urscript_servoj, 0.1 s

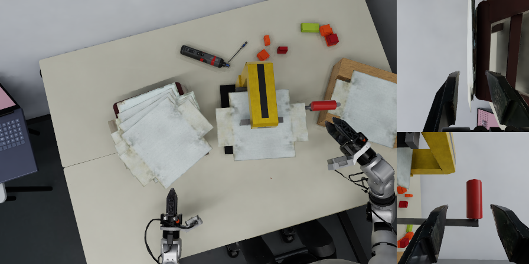R joints -49 -34 -6 -7 -42 -6 49, 414 -120 309, 89 46 -2, 2 1 100, 51. L joints -18 64 2 44 39 -51 18, 350 337 157, 96 -28 0, 0 -1 -100, 32. Camera 350 260 1261, 14 -4 -99, -26 -97 0
servoj([-0.8627, -0.5993, -0.0982, -0.1304, -0.7393, -0.0980, 0.8508]) # right
rq_move(97) # right
servoj([-0.3163, 1.1177, 0.0271, 0.7623, 0.6725, -0.8829, 0.3103]) # left
rq_move(156) # left

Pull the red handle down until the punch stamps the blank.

servoj([-0.9003, -0.6200, -0.1074, -0.0718, -0.7283, -0.1181, 0.8420]) # right
rq_move(96) # right
servoj([-0.3214, 1.1222, 0.0242, 0.7781, 0.6738, -0.8970, 0.3149]) # left
